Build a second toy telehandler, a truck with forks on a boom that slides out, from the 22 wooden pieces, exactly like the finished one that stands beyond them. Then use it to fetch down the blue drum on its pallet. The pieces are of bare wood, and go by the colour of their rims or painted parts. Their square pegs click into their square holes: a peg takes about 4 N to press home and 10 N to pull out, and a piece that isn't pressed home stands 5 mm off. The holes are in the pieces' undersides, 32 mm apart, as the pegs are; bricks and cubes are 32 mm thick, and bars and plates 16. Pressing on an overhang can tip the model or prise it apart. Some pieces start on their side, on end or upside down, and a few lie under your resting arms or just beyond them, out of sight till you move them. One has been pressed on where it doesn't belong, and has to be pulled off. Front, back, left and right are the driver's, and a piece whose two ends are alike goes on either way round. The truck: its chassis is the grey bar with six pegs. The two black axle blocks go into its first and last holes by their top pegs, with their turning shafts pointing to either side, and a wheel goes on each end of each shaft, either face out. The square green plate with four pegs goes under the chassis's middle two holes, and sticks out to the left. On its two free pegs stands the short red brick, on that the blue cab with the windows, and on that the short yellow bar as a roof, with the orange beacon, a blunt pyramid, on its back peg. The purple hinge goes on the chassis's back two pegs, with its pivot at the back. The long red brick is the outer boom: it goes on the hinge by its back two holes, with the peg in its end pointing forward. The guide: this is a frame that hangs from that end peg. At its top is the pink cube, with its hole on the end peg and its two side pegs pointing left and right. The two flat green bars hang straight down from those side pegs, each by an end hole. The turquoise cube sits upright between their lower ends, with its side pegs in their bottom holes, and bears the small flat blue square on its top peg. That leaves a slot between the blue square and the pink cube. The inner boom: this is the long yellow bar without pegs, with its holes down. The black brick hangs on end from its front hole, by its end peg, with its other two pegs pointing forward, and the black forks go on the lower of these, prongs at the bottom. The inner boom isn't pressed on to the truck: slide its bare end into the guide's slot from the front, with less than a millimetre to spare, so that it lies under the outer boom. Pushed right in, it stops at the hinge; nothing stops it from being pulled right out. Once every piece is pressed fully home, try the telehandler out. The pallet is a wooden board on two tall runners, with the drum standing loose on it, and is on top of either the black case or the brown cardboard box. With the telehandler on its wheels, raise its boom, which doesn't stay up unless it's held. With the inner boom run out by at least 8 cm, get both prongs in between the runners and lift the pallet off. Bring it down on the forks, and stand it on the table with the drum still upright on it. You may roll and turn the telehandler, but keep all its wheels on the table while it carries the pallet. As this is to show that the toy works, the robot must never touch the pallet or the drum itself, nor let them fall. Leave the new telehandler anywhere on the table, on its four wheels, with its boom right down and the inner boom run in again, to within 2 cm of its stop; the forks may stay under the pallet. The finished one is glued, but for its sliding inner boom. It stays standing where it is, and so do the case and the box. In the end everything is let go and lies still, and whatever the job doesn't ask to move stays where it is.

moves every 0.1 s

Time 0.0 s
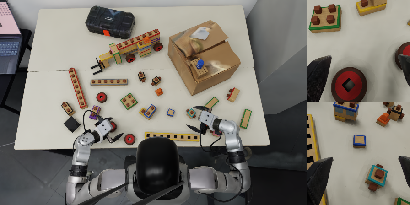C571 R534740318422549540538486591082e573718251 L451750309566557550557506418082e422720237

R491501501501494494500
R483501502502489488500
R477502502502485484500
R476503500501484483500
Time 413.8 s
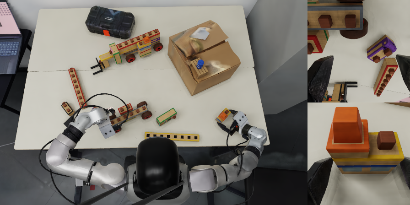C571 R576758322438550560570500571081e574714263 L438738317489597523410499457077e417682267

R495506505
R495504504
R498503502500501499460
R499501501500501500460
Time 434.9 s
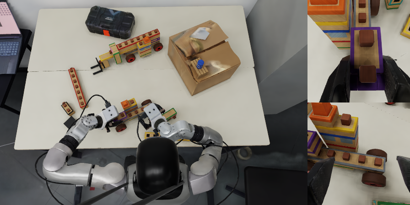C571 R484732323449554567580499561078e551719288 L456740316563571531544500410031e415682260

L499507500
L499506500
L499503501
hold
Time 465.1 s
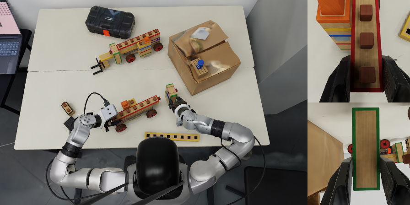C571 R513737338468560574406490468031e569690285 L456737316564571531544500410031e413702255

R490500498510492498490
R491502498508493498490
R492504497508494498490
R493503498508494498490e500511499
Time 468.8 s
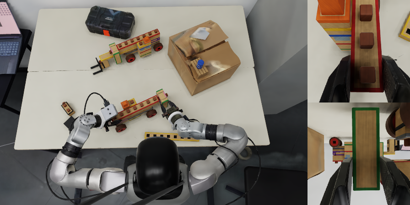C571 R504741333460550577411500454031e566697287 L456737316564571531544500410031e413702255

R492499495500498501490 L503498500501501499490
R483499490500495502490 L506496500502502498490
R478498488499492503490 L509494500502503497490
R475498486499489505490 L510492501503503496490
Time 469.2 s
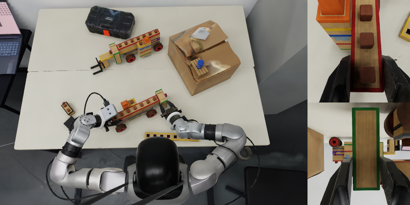C571 R503741333461550577411500455031e565698288 L456737316564571531545499411031e413702256

R478498487499490504490 L509493501503503496490
R480498487499491504490 L509493501503503496490
R480498487499491505490 L509494501504503496490
R480498487498491505490 L509495501504503495490
R480498487498491505490 L508495501504503495490
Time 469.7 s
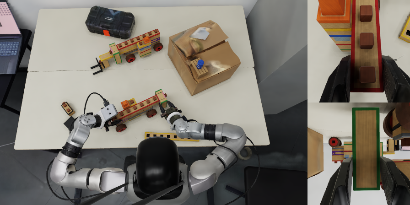C571 R503741333461550577411500455031e565698288 L456737316565569532545499411031e413702255

R480498487498491505490 L508495500503503496490
R480498487499491504490 L507494500502503499490
R480498487499491502490 L507492500501503500490
R480498487499491502490 L508492500501503500490
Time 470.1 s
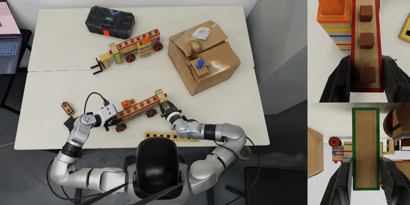C571 R503741333461550577411500455031e565698288 L456737316564570531545499411031e413702256

R480498487499491503490 L508492500502503499490
R481498487499490504490 L509492501504504497490
R480498487498490505490 L508493502504505496490
R480498487498490505490 L507493502504505496490
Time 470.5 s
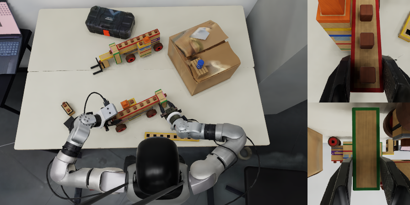C571 R503741333460550577411500454031e565698288 L456737316564571531545498411031e413702256

R481498487498490505490 L508493502504504497490
R481499487498492504490 L509494500504502497490
R480499487499494504490 L510494498504501498490
R480499487499494504490 L510493498504501497490
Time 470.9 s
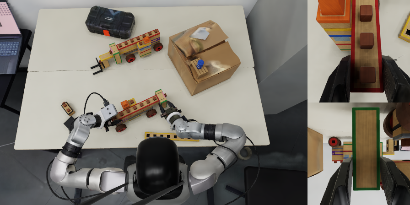C571 R503741333461550577411500455031e565698288 L456737316564570532545499411031e413702256

R480498487499492504490 L510493498503502497490
R480498487498491504490 L509493500502503497490
R481498487498490504490 L508493501502504497490
R487498490499493503490 L505495501502503498490
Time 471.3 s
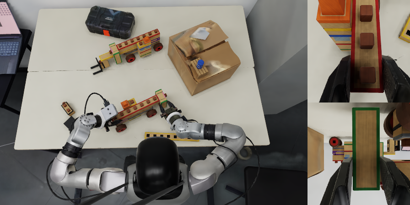C571 R503741333461550577411500455031e565698288 L456737316564570532546499411031e413702255

R491499493499495503490 L502497501502502499490
R494499495499497502490 L501498501502501500490
R496500497500498501490 L499499501501501501490
R497500497
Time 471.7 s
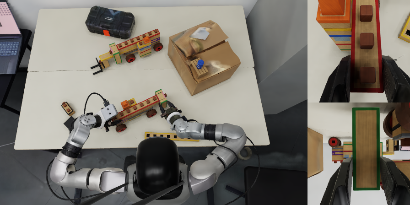C571 R503741333460550577411500454031e565698288 L456737316564570532545499411031e413702255

R499500498500500501490 L498500500
R502500500500501500490 L497501500500500501490
R504500501500502499490 L496502500500499502490
R506500502500503499490 L496502500
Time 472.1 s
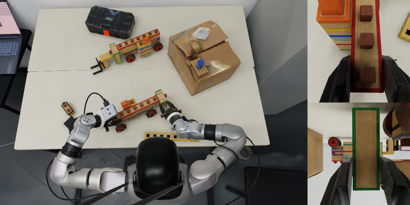C571 R503741333460550577411500454031e566698288 L456737316564570531545499411031e413702255

R505500502 L496502500
R505500502 L496502500
R505500503 L496502500
R505500503 L497502500
R505500502 L497502500
R505500502 L497502499
R505500502 L497502499
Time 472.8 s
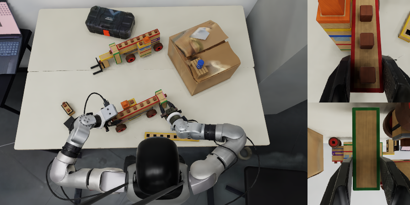C571 R503741333461550577411500455031e566698288 L456737316564570531545499410031e413702255

R504500502 L496502500
R504500502 L496502500
R504500502 L496502500
R500500500500500500490 L498501500
R497500499500498501490 L500500500500500501490
R497500499500499501516 L500500500500500501516
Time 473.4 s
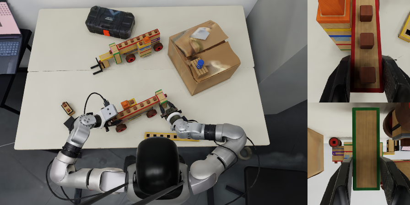C571 R503741333461551577411500455031e566698288 L456737316564570531545499410032e413702255

R497500499500499501516 L499500500500500501516
R497500499500498501513 L499499500500500501513
R493501495499496501500 L501495502
R493501495499496501500 L501495502
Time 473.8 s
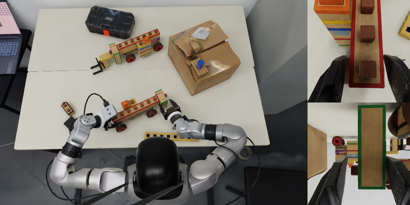C571 R505740334463550578410500457045e566698287 L455738315563572530546497411045e413702255

R494501495499497501500 L501495503503501500500
R495501496 L501495502503501500500
R501497490 L502485502503501499500
R506492483 L502477501
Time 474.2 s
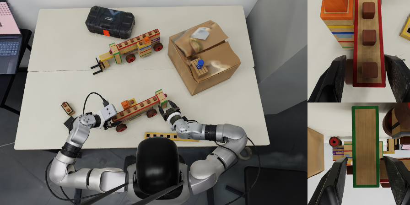C571 R504740332461550577411499455045e567697287 L455735316562571532545501411045e413701255

R508480480 L497473498503497496500
R507470480 L492473496505493494500
R502463489 L486477495509488492500
R496462497 L484476498514485492500
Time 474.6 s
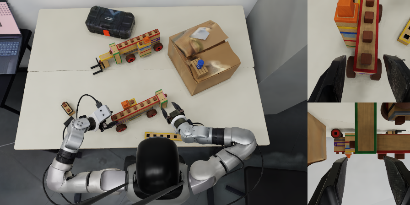C571 R506728327460549578411500454045e570690283 L451729314563565542554501416045e413701248

R496478500 L482480498515483493500
R499494499 L481482498514482494500
R501502499 L481489496512481495500
L480494495510480495500
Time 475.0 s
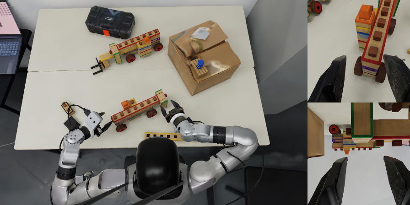C571 R505725327460550577411499454045e570687283 L445724312557551565572507431045e416709237

L481499494509479496500
L481502493507479496500
L482505492506479496530
L483507493505479496530
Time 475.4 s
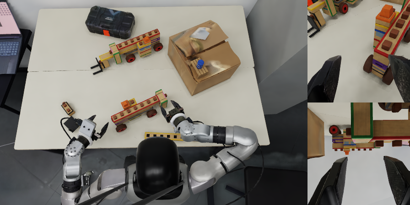C571 R505725327460550577411499454045e570687283 L439724310542542580587507451058e422716228

L484510493503479496517
L484511492502479496500
L484514492501479496500
L484515492501479497500e521506483
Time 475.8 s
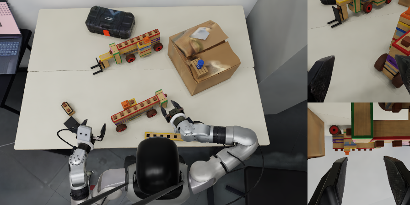C571 R506725327460550577411499454045e570687283 L431728308518535592598504480074e432722221

L485517493500479497500e519504485
L485517493500479496500
L485517495499479496500
L485519494498479496500
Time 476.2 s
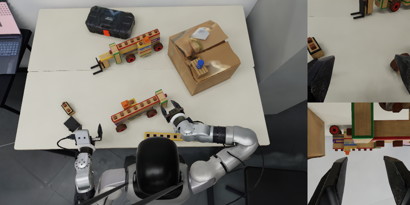C571 R506725327460550577411499454045e570687283 L424732306493534594600500507074e438725219

L485521495497480496500
L485522495496479496500e512508501
L484522496496479497500e508508505
L484524496495479496500
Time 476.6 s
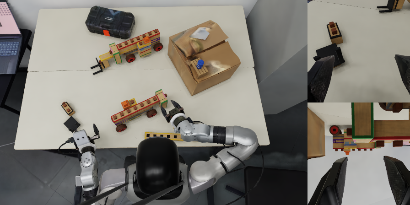C571 R506725327460550577411499454045e570687283 L416738305469537588594498534074e442729221

L484524497496479495500
L482526497494479496500
L482526497493480496500
L484523498493483497500
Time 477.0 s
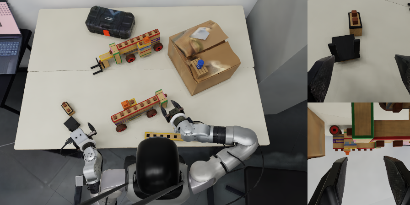C571 R506725327460550577411499454045e570687283 L409745305449542576582496557074e446734227

L488521497493487497500
L492518497494490498500
L495516498495492498500
L497513499496494499500
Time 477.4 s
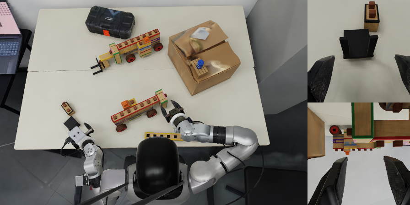C571 R506725327460550577411499454045e570687283 L404749305441546567574497567074e447737232

L498512500496495499500e499501504
L499511500497496499500e498501503
L500509502498497498500
L501509503499497498500
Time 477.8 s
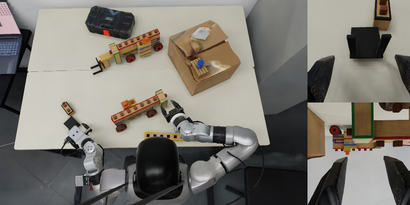C571 R506725327460550577411499454045e570687283 L401752304436548560568500573074e446737235

L503507502498498498500
L504505501
L506504501
L506504501
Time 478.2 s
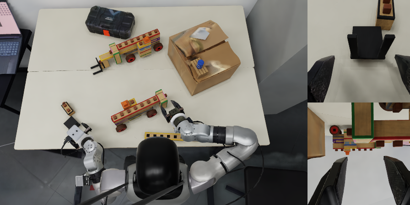C571 R506725327460550577411499454045e570687283 L401753305434549557566500575074e446738236

L506503501
L506503501
L506502501
L504501501
L503500501
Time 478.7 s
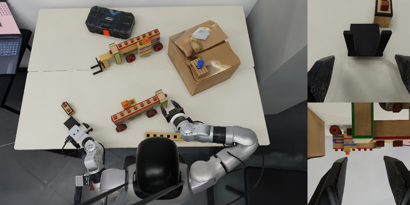C571 R506725327460550577411499454045e570687283 L402754305435550558567500574074e446738236

hold
hold
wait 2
L495504504
L490509508
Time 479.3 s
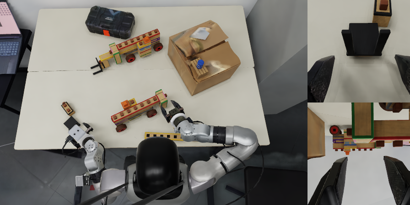C571 R506725327460550577411499454045e570687283 L402754306436550558567499574074e446738236

L486511511
L485510510
L487508509
L489506507
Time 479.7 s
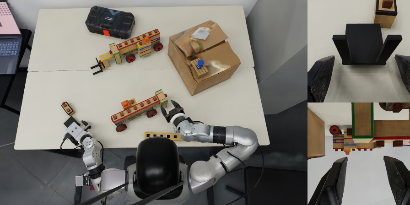C571 R506725327460550577411499454045e570687283 L398758309437551558567499574074e444738239

L491503506
L493502505
L495500503500500501460
L496499502500500501460
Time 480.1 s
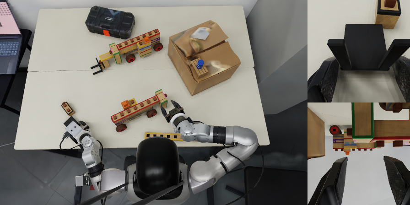C571 R506725327460550577411499454045e570687283 L397760310437551558567499574056e443738241

L497498501501500501460
L497498501501500501460
L497498501501499501460
L497498500500499501460
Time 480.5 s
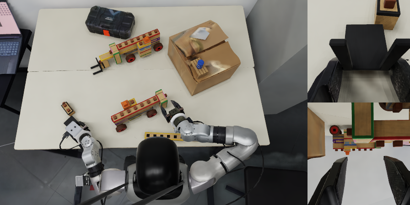C571 R506725327460550577411499454045e570687283 L397759310437551559567499574051e443738241

L499490499
L501482497
L501470505501502500490
L500463514501504500490
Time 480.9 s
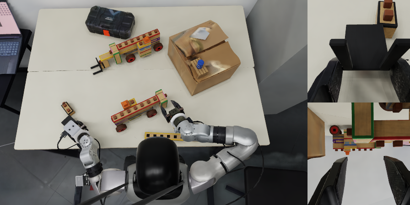C571 R506725327460550577411499454045e570687283 L396752311436549558567500574051e441737243

L494464525501506499490
L490469532500508499490
L489486528499506498490
L492501520498504498490
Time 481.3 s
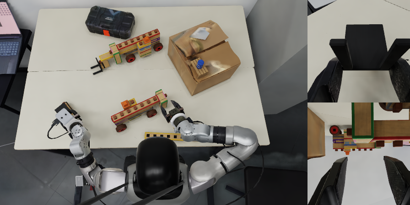C571 R506725327460550577411499454045e570687283 L392742321440548563573500569051e434734253

L495508514498503498490
L495503513
L495501511500502500490
L497500510
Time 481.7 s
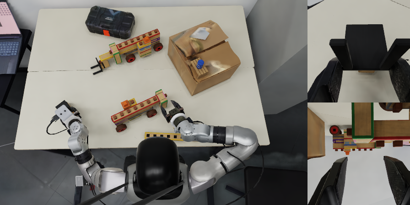C571 R506725327460550577411499454045e570687283 L391744325442551564575500567051e432732256

L496500509501502500490
L496499509
L496498509501502501490
L498498507
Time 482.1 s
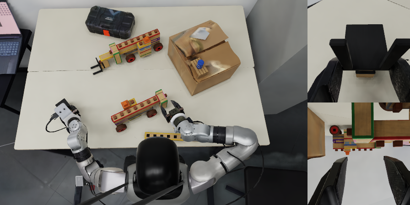C571 R506725327460550577411499454045e570687283 L390745327444551566576500565051e431731257

L498497505
L499497503
L499496502
L499496502
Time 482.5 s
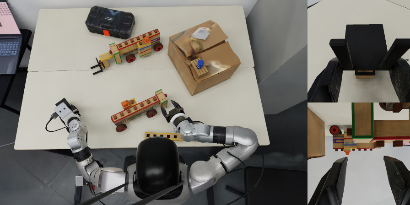C571 R506725327460550577411499454045e570687283 L390745328444550566576500565051e431731257

L499496502
L499497502
L499498501
hold
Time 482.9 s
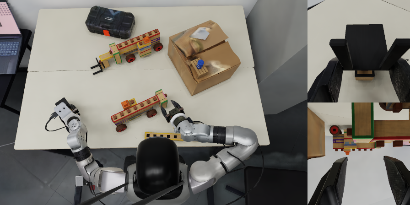C571 R506725327460550577411499454045e570687283 L389744328444550566576500565051e430731257

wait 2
L501502499
L502505498
L503507498500501499490
L504509498
L502509499
